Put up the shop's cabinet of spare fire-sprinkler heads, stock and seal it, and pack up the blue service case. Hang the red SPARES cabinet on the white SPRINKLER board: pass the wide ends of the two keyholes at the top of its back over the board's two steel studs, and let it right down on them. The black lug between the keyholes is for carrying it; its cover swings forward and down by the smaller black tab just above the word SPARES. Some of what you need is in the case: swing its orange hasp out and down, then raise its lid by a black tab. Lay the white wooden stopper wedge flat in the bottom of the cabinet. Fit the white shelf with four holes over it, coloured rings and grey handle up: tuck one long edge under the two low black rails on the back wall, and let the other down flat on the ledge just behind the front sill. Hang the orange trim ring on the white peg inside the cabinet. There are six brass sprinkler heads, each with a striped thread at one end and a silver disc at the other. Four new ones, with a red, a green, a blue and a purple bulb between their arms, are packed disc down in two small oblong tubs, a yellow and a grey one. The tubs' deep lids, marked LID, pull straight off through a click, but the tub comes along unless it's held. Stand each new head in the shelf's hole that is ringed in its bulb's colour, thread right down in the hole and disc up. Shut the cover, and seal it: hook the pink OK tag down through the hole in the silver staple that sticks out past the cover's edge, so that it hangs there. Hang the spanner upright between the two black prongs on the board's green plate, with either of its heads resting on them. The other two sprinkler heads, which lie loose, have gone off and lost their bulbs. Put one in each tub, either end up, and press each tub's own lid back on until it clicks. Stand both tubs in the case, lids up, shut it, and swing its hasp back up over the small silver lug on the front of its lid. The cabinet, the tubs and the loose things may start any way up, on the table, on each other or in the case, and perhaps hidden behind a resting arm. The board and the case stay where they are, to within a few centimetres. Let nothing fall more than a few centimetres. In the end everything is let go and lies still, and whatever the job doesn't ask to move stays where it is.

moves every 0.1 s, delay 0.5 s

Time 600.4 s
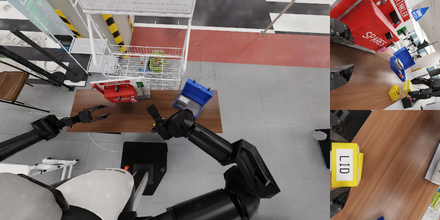C575 R497681271487597522586499552083e565590217 L407677296589526537524542412042e319610217

R504501495500502500490
R502501495500503500490
R502501495
R501500497
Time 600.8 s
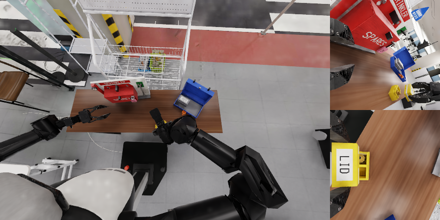C575 R499683267488597523588499547083e567589212 L407677296589526537524542412042e319610217

hold
R499499502
R499499502
R499499501
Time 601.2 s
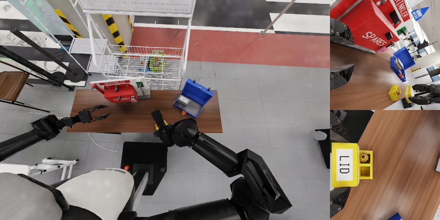C575 R500683265489597523590499545083e568589210 L407677296589526537524542412042e319610217

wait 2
R495502512501501501490
R490504521
R492503515
R495506511
R496510512
R496508508
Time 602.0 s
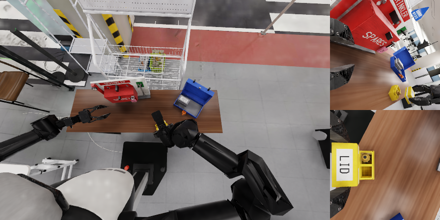C575 R500684266489597523590500544083e567589211 L407677296589526537524542412042e319610217

R498509501
R499511499
R499512498
R500509498
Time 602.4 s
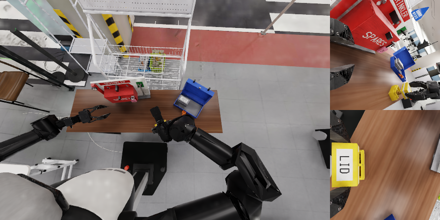C575 R497686272489596524590500544083e565592215 L407677296589526537524542412042e319610217

R500505498
R499502499
R499502499
R500504499
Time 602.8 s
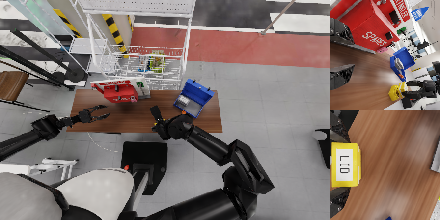C575 R497690273489596524590499544083e564594217 L407677296589526537524542412042e319610217

R500505499
R499505499
R499506499
R499507498
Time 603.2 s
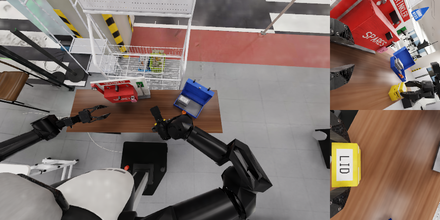C575 R497691273489596524590500544083e564594217 L407677296589526537524542412042e319610217

R500506498
R500503498
hold
hold
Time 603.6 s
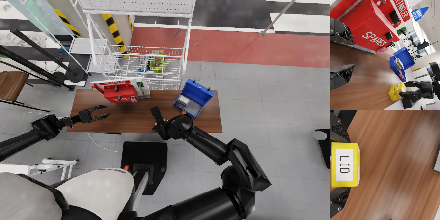C575 R497692273489596524590500544083e564595218 L407677296589526537524542412042e319610217

R500504499
R500507499
R500508498
R500505498
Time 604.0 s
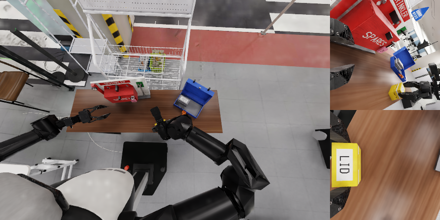C575 R497693273489596524590500544083e564595218 L407677296589526537524542412042e319610217

R499503499
R500503498
R500503498
R500503498
R500503498
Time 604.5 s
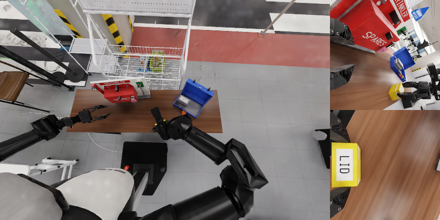C575 R497695273489596524590500544083e564596218 L407677296589526537524542412042e319610217

R500503498
R500503498
R500503498
R500503498
R500503498
R500503498
R500503498
R501484498
R502464499
R516455512501496500490
R529458520502493500490
R541463525502493500490
R544467526502492500490
R541474524502493499490
R534480519501494499490
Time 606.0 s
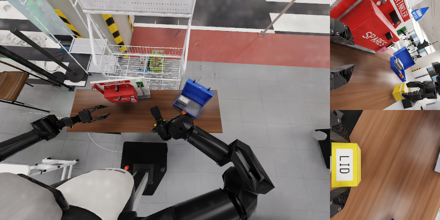C575 R498685272487597521588502547083e565591216 L407677296589526537524542412043e319610217

R530483516501494500490
R520488512501497500490
R521493511501496500490
R527496514500493500490
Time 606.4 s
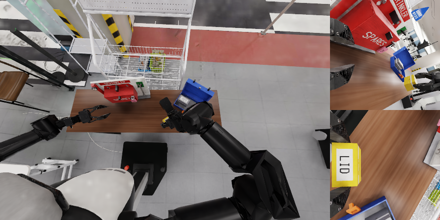C575 R515673281484597521582501557083e567584212 L407677296589526537524542412043e319610217

R533496515500494499490
R520498510500497500490
R520503509501497500490
R526507513501494500490
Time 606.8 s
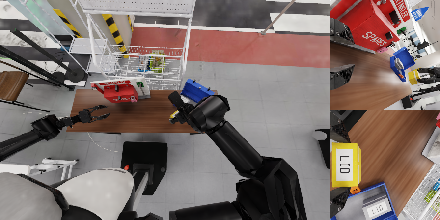C575 R525668286482596520577501564083e568582210 L407677296589526537524542412043e319610217

R533510513500494500490
R521507508499496500490
R521510508499497500490
R523514513500494501490
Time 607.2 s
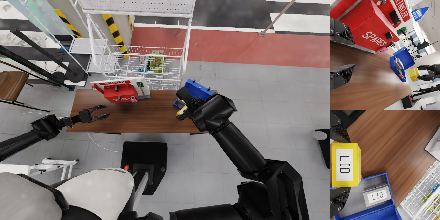C575 R534668291482596519572500569083e569581209 L407677296589526537524542412043e319610217

R529517511500495500490
R520513507499497500490
R515510507500497500490
R514509508500497500490
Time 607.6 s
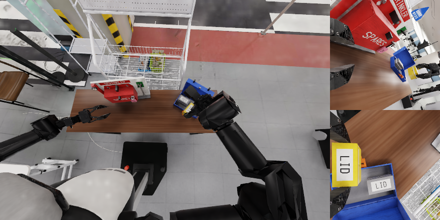C575 R545671297479596517565500576083e568583209 L407677296589526537524542412043e319610217

R515509505499498499490
R511507505500498500490
R508505505
R508505503500499500490
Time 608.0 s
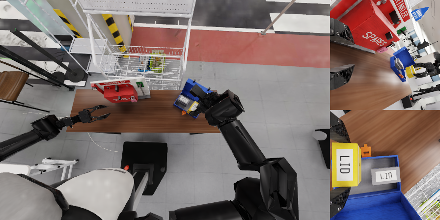C575 R554676301478596516560500580083e568585212 L407677296589526537524542412043e319610217

R506504503
R506504503500498500490
R506504503
R506504503
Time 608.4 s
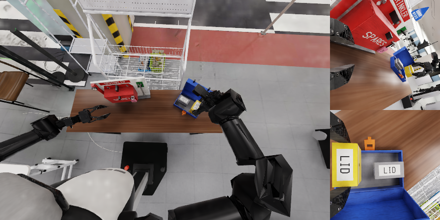C575 R559679303478596515557500582083e567586214 L407677296589526537524542412043e319610217

R503502502
hold
hold
hold
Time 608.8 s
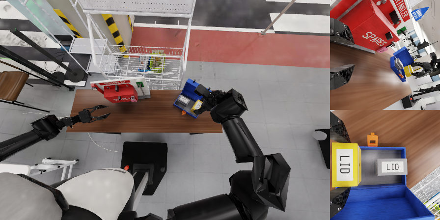C575 R562681304478596515555500583083e566587216 L407677296589526537524542412043e319610217

hold
R500511500500499499490
R500521499
R500525497
